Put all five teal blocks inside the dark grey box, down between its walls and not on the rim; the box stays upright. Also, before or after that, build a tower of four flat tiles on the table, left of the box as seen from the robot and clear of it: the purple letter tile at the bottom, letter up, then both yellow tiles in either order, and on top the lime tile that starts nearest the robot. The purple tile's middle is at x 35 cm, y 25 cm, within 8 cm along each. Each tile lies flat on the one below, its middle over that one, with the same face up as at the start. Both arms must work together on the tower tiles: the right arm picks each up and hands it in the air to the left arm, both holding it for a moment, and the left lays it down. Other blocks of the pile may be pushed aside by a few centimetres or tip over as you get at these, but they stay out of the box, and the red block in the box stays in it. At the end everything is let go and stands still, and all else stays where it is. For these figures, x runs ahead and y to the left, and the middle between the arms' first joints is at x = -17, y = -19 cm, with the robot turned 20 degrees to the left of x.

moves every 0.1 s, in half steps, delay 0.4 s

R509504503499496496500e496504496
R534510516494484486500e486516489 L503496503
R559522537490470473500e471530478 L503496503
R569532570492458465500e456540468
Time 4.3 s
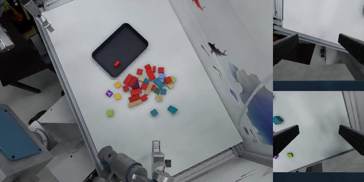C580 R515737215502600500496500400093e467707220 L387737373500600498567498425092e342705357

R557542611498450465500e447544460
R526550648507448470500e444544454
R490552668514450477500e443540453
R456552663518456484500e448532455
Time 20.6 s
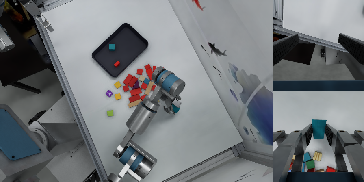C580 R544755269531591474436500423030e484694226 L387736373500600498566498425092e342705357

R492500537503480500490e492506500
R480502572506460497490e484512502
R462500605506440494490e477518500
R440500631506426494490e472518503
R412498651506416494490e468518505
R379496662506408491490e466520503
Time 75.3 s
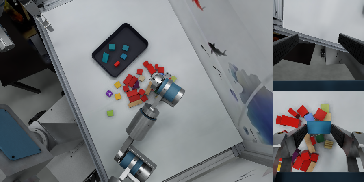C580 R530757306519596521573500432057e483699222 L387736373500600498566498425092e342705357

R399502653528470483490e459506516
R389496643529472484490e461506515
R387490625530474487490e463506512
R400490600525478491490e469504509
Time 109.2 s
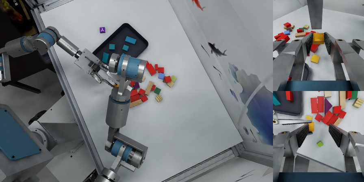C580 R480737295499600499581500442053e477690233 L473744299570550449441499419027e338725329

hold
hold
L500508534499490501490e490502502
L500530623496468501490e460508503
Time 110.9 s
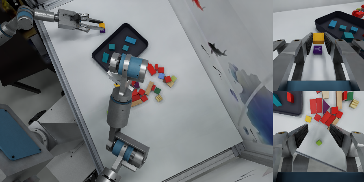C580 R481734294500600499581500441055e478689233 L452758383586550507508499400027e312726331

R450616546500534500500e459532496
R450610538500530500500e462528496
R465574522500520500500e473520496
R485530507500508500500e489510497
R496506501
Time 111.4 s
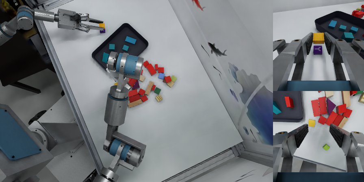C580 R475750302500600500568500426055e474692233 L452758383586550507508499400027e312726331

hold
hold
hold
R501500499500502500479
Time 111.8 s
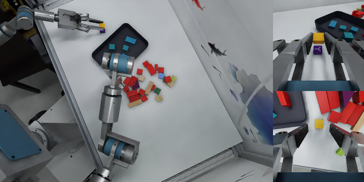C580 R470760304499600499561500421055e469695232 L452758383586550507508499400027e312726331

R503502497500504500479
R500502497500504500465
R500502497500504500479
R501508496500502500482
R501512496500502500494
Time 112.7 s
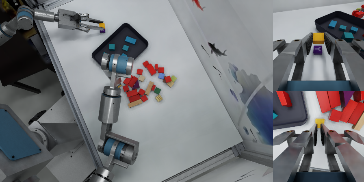C580 R469761304499600500559501419001e469696232 L452758383586550507508499400027e312726331

R500510500500500500505
R500508500500500500505
R501508499500500500505
R500506500500500500505
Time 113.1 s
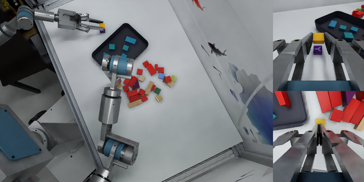C580 R469763304499600501559501419000e469697231 L452758383586550507508499400027e312726331

R500506500500502500505
R501506499500502500505
R501506499500500500505
R500504500500500500505
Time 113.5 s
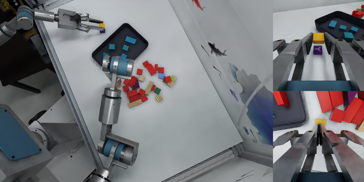C580 R469765304499600501558501419000e469698230 L452758383586550507508499400027e312726331

R500504500500500500505
R500504500500500500511
R500504500500500500511
R500504500500500500507
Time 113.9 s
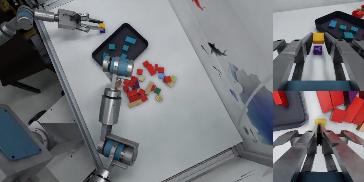C580 R469766304499600501558501419000e468698230 L452758383586550507508499400027e312726331

R501504499500500500524
R501504499500500500524
R500504500500500500537
R500504500500500500525
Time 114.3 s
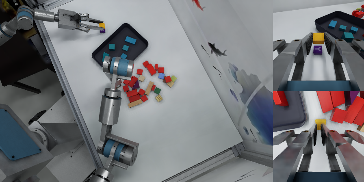C580 R469766304499600501558501419010e468699230 L452758383586550507508499400027e312726331

R500506500500500500515
R501504499
hold
hold
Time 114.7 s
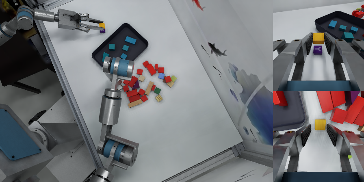C580 R469767304499600501558501419053e468699230 L452758383586550507508499400027e312726331

hold
hold
hold
hold
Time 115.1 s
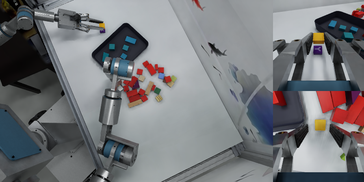C580 R470768304499600501558501419055e468699230 L452758383586550507508499400027e312726331

R500496497500500500488 L496508501
R503492494500500500488 L493516502
R504500496500500500489 L493522502
R501508499 L493522502
R499512499 L496522501
R500514500 L499522501
R500514500 L500518500
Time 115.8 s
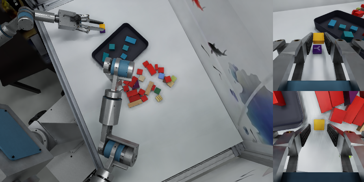C580 R470767303499600501558501419043e469699229 L452759382586550506508499400027e312726330

R500510500 L500514500
R504502504 L500512500
R509498508 L499510499
R507498507500500500460 L499504499499500501530
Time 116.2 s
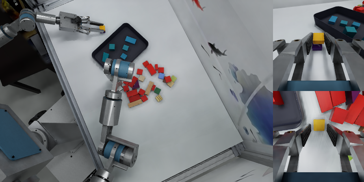C580 R470770304499600501558502419041e468700229 L451764382587550506508499400027e311727330

R503498503500500500460 L500502500500500500530
R500498500500500500473 L500500500500500500526
R500500500500500500473 L500500500500500500508
R500500500500500500473
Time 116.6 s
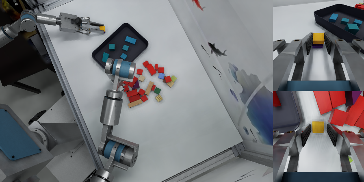C580 R472771304499600500558501419028e469700229 L451766382586550506508499400029e311727329

hold
hold
R500490500 L500490500
R499478499 L500478500
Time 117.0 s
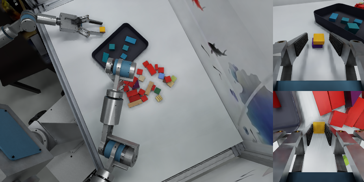C580 R472771304499600500558501419028e469699229 L451766382586550506508499400055e311727329

R500474500 L500474500
R500474500 L500474500
R499474499 L500474500
R499474499 L500474500
R500474500 L501474501
R500474500 L501474501
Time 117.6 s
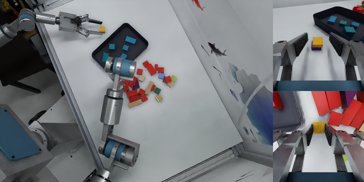C580 R472766303500600500559500419028e470698230 L451762381586550506507498400055e311727330

R500484500 L500486500
R500494500
hold
hold
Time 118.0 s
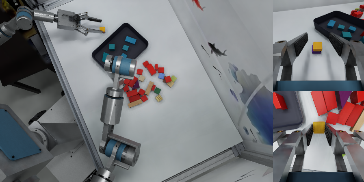C580 R473761303500600500558500419028e470697231 L451756382586550505507498400055e311726331

R506496494500496500490e503502497
R525486480500486500490e515506490
R545474463500474500490e527510481
R560468450500468500490e534514474
R561466445500468500490e535514473
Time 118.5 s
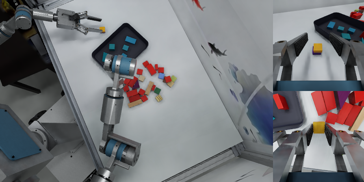C580 R472760303500600500560500420028e472697230 L451756382586550506507499400055e311726331

R553472448500472500490e529512476
R535484464500484500490e518508484
R514494486e507502493
hold
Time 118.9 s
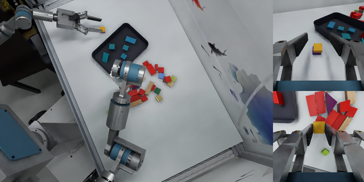C580 R481754296499600501575501434028e475698227 L451756382586550506507499400055e311726331

hold
hold
hold
L519506463499508501500e514502500
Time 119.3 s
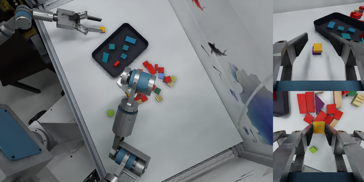C580 R487751290499600500581501441028e479700224 L451756382586550506507499400055e312726331

L567514367494530503500e547506492
L610508255494556503500e587508482
L620486181494572500500e614504471
L568482304497544500500e570500482
L548468313500544497500e568496482
L543462269506556494500e582492476
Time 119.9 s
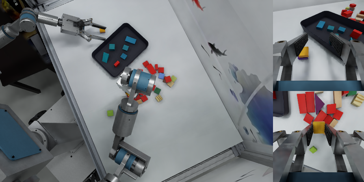C580 R487751290499600500581501441028e479700224 L463758356584552486486497401055e319727330

L527460311503544494500e566492478
L507482429501516499500e525496491
L503496489
hold
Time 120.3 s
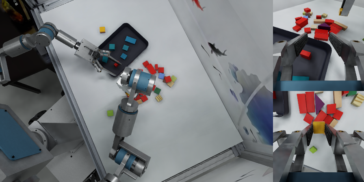C580 R487751290499600500581501441028e479700224 L475754313575551458453497412055e334727326

hold
hold
R492500503
R482500507
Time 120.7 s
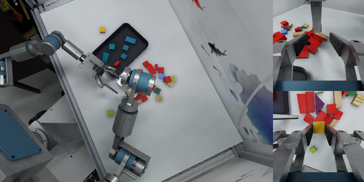C580 R487751290499600500581501441028e479700224 L478749296570550449442499419055e342726323

R479498510
R479498513
R480500514 Le495496517
R480500514 Le493496518
R482500513
R480500514
R480500514
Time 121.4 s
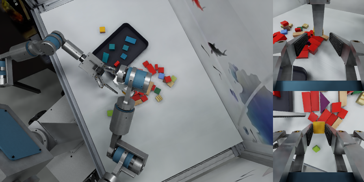C580 R483751291499600500581501441028e477699226 L478749296570550449442499419055e342726323

R480498514
R486498512
R489500509
R493500504 L500500500500500500460
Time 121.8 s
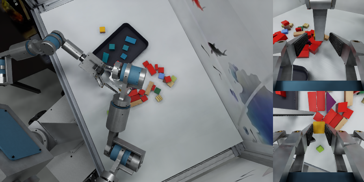C580 R478751295499600500581501441028e474698228 L478749296570550449442499419055e341725325

L500500500500500500460
L500500500500500500460
L500500500500500500472
L500500500500500500472
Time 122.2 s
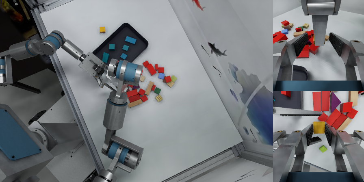C580 R476751296499600500581501441028e472698229 L478749296570550449442499419049e341725325

L500500500500500500472
hold
hold
hold
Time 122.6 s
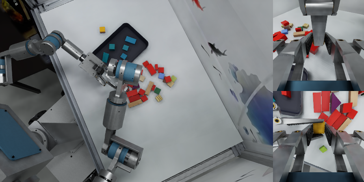C580 R476750297499600501581501441028e472697229 L478749296570550449442499419028e341725325

hold
R500500500500500500517
R500500500500500500517
R500500500500500500515
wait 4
R501490499
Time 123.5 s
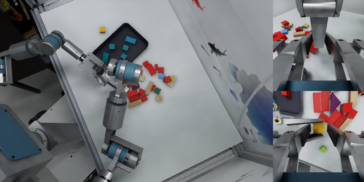C580 R476750297499600501581501441043e472697229 L478749296570550449442499419028e341725325

R504480499
R504476499 Le497498511
R501474499 Le496496513
R504474499 L493494504
R507476496 L489488506
R508478494500500500506 L490486507
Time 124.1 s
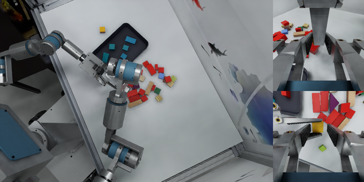C580 R477748296499600500581500441043e473696230 L478749296570550449442499419028e341725326

R507478496500500500506 L490486507
R507478496500500500507 L490486507
R508478494500500500505 L490484507
R508478494500500500506 L489484509
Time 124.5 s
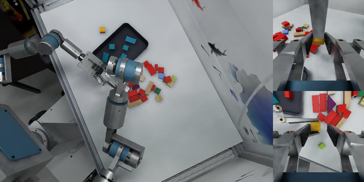C580 R477742296499600500581501441044e474694231 L476748297570550449441499419028e340725328

R508478494 L489484509
R507478496500500500505 L489486506
R507478496 L489486506
R504488496 L493492504
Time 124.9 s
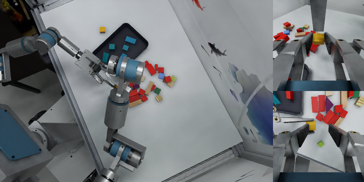C580 R478738295499600500581501441051e475692232 L474745298570550449441499419028e339725329

R501496499
hold
hold
hold
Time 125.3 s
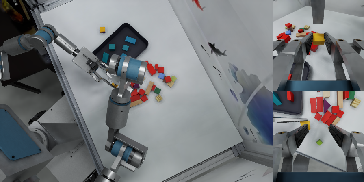C580 R480734294499600500581500441055e477690233 L472742300570550449441499419028e338725330

L502508535500492500490e489502503
L502528624496468501490e460506503
L485552731494440503490e427510504
L446566802497426503490e405510503
